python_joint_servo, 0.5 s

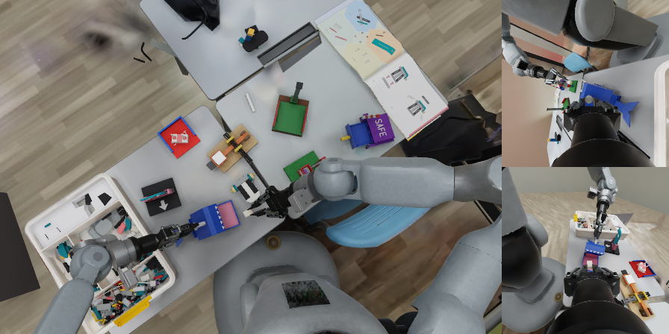R joints 31 49 -90 115 44 -6 -26, 274 82 144, -17 71 -69, 90 39 18, 16. L joints 161 -12 -88 -110 48 -47 -17, 245 254 128, 23 -80 -55, -39 44 -81, 25. Camera 257 85 1165, 14 -2 -99, -10 -100 0
right.servo_j([0.541, 0.853, -1.579, 2.011, 0.765, -0.100, -0.450])
right.gripper.move(0.016)
left.servo_j([2.803, -0.217, -1.529, -1.923, 0.831, -0.813, -0.298])
left.gripper.move(0.025)

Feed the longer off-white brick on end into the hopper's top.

right.servo_j([0.733, 0.833, -1.549, 2.079, 0.539, -0.127, -0.643])
right.gripper.move(0.000)
left.gripper.move(0.015)
